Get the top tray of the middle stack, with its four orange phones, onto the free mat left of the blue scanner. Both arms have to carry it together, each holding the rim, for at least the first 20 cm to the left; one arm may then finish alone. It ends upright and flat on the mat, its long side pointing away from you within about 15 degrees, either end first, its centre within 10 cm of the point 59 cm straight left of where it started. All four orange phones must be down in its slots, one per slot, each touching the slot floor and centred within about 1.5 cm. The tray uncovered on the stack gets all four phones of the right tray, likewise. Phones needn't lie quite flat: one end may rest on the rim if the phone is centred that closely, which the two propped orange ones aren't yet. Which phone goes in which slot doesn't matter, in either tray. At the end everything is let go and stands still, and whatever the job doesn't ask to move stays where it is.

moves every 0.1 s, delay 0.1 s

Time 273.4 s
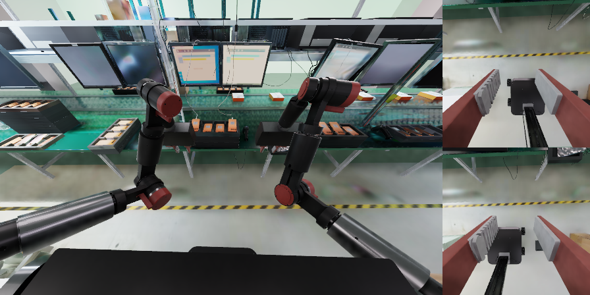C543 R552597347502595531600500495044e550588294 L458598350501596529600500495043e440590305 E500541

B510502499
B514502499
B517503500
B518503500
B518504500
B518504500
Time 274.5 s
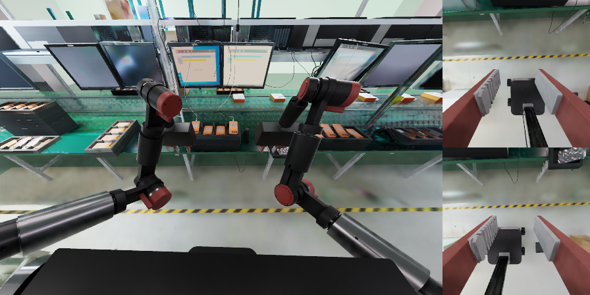C542 R550597348501595531600500496044e549588294 L456598350501596529600500497043e439590305 E500541

B518504500
B518504500
B518504500
B518504500
B518504500
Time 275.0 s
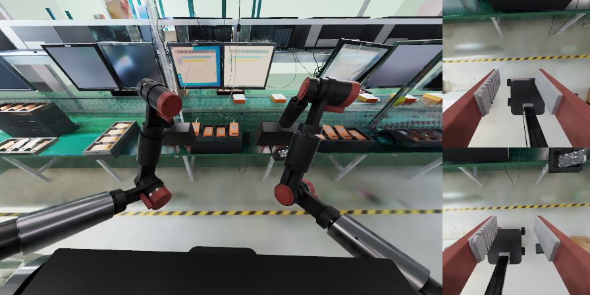C543 R549597348502595531600500496044e548587294 L455597351501596529600500496043e437589305 E500541

B518504500
B518503500
B518503500
B518503500
B518504500
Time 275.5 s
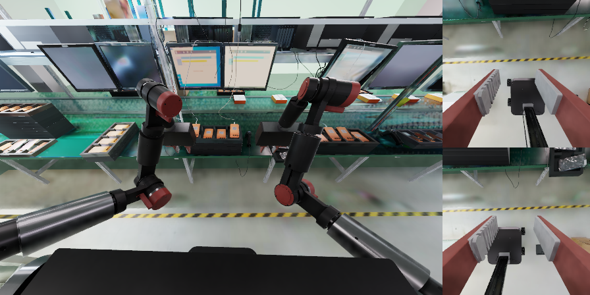C543 R549597350502595531600500496044e548588297 L455598353501596529600500496043e438590308 E500541

B518504500
B518504500
B518504500
B518503500
B518503500
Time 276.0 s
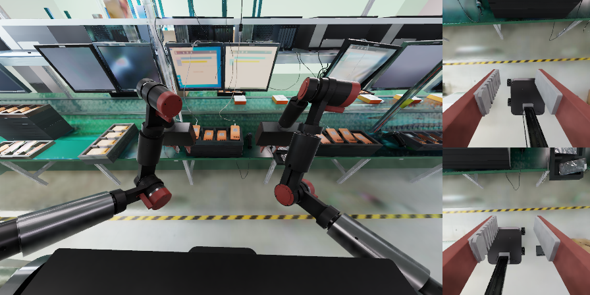C543 R551597349501595531600500496044e550587296 L457598352501596529600500497043e439589306 E500541

B518503500
B518504500
B518504500
B519504500
B519504500
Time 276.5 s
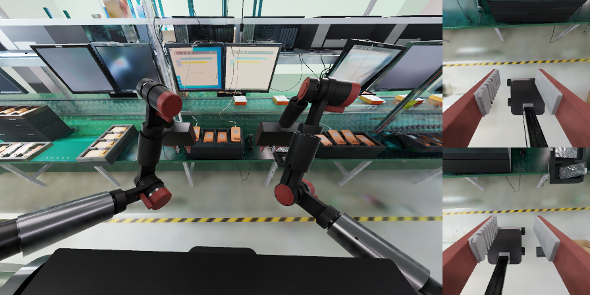C543 R551598349501595531600500496044e550589295 L457599351501596529600500497043e440591305 E500541

B519504500
B518504500
B518503500
B518503500
B518503500
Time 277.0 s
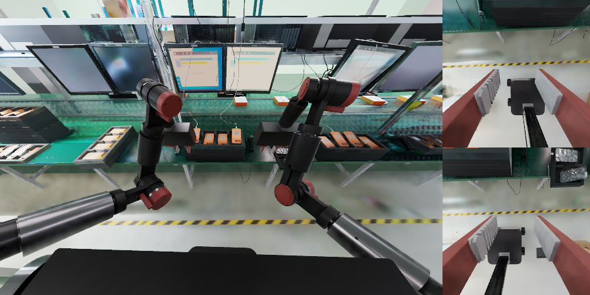C543 R551596349502595531600500496044e550587296 L457597352501596529600500496043e439589306 E500541

B518504500
B518504500
B518504500
B518504500
B518504500
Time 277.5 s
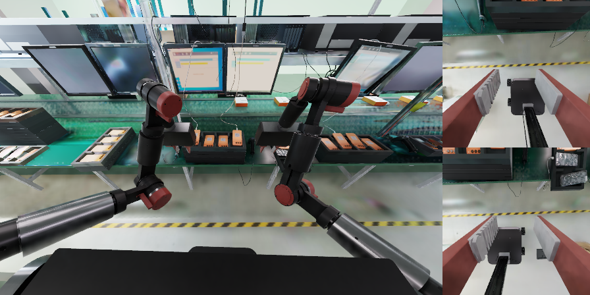C543 R550598348502595531600500495044e548589295 L456599352501596529600500496043e438590306 E500541

B518504500
B518503500
B518503500
B518503500
B518504500
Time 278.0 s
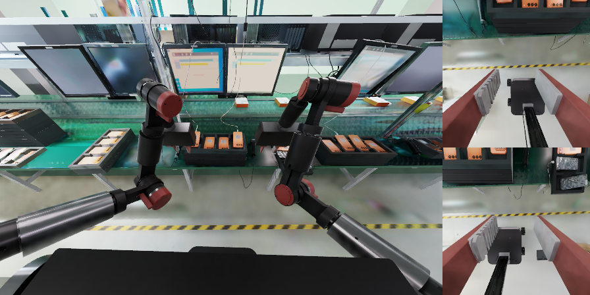C542 R551597350501595531600500496044e550588296 L457598352501596529600500496043e440590307 E500541

B518504500
B518504500
B518504500
B518504500
B519504500
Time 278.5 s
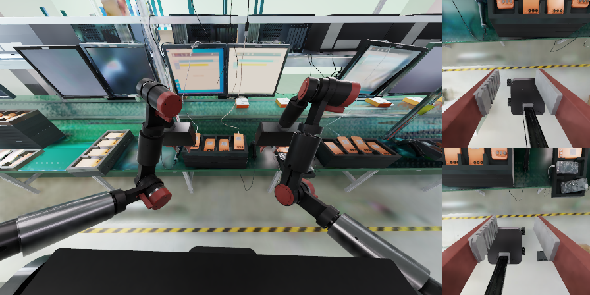C543 R549596349502595531600500496044e548587295 L455597351501596529600500496043e438588306 E500541

B519503500
B519503500
B518503500
B518504500
B518504500
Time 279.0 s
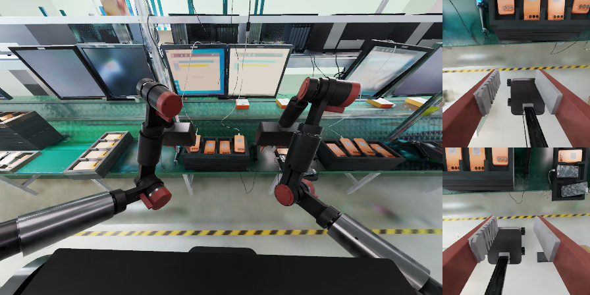C543 R549598346502595531600500496044e548589292 L455599349501596529600500496043e438591303 E500541

B518504500
B518504500
B518504500
B518504500
B518503500
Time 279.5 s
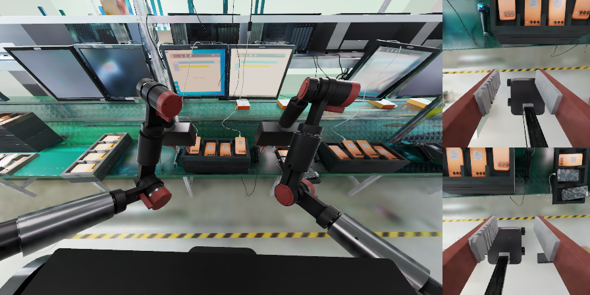C543 R551594347501595531600500496044e550585293 L457595349501596529600500496043e439587304 E500541

B518503500
B518503500
B518504500
B518504500
B518504500
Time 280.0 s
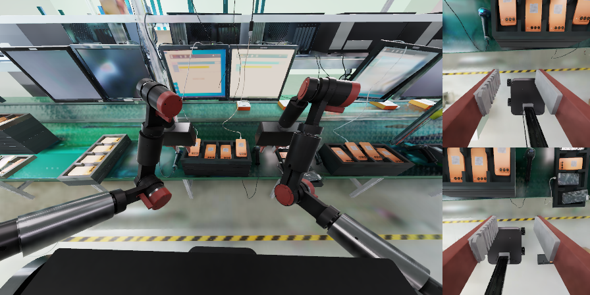C543 R549601347501595531600500497044e548592294 L455602349501596529600500497043e438594303 E500541

B518504500
B518504500
B518503500
B518503500
B518503500
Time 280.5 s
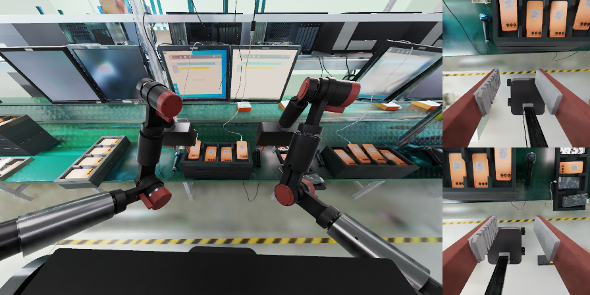C543 R553596349501595531600500496044e552587296 L459597351501596529600500497043e441588306 E500541

B518504500
B519504500
B519504501
B519504500
B518504500
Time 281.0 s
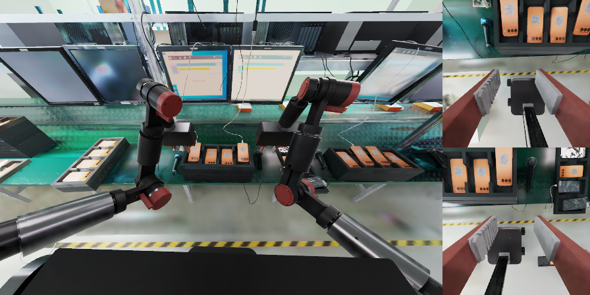C544 R546598346501595531600500497044e546589292 L453599348501596529600500497043e435590302 E500541

B518504500
B518503500
B518503500
B518503500
B518504500
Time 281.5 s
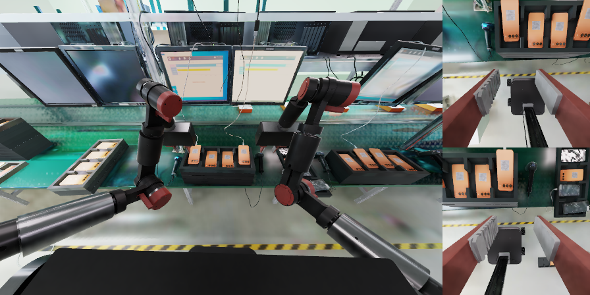C542 R549593350501595531600500496044e548583297 L456593353501596529600500496043e438585307 E500541

B518504500
B518504500
B518504500
B518504500
B518504500
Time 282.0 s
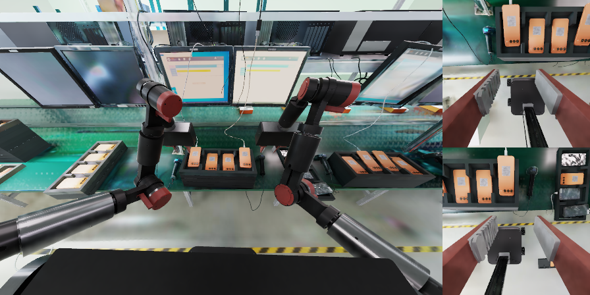C543 R551598346502595531600500496044e549589293 L457599349501596529600500496043e439591303 E500541

B518503500
B518503500
B518503500
B518504500
B518504500
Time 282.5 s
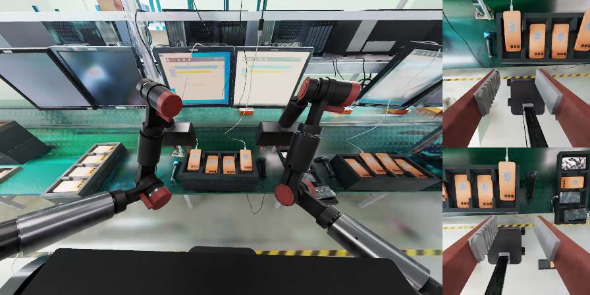C543 R551596347502595531600500495044e550587294 L457597350501596529600500496043e439588305 E500541

B518504500
B519504500
B519504500
B519504500
B518503500
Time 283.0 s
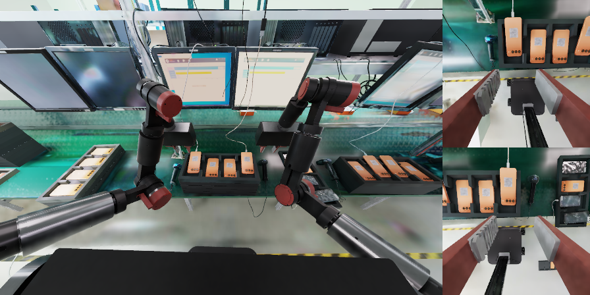C543 R552597349501595531600500497044e551588295 L458598350501596529600500497043e441590305 E500541

B518503500
B518503500
B518504500
B518504500
B518504500
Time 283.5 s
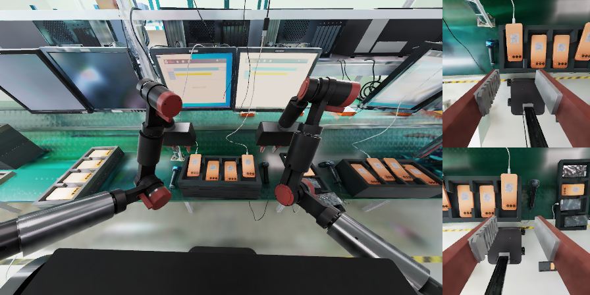C543 R551602352502595531600500496044e550593298 L457603355501596529600500496043e439595309 E500541

B518504500
B518504500
B518504500
B518503500
B518503500
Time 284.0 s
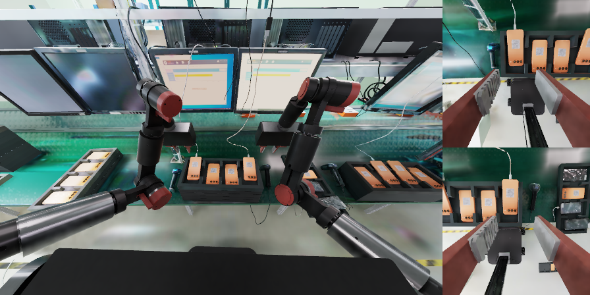C543 R551599347502595531600500495044e549590293 L457600350501596529600500496043e439592304 E500541

B518503500
B518504500
B518504500
B518504500
B518504500
